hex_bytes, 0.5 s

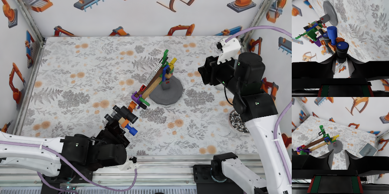R 215 615 476, -37 30 88, 92 1 38, 40. L -113 766 313, 37 61 71, -54 76 -37, 37. Camera 948, 1 87 50, 100 -1 0

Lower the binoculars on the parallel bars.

8008008008008008009088067FC804804808800531
